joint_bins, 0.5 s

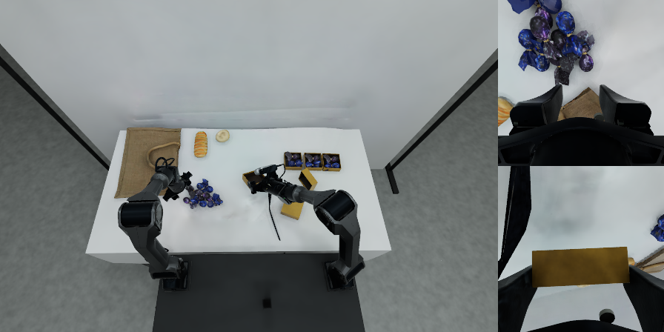R joints 31 116 -56 -15 -10 35, 374 -13 108, 55 46 -70, -39 88 26, 85. L joints 1 103 -56 4 41 -52, 326 319 115, 13 3 -99, -77 64 -8, 47. Camera -116 29 1141, 48 0 -88, 0 -100 0

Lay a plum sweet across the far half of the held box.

120 152 137 85 64 94 211 128 128 128 128 128 128 124
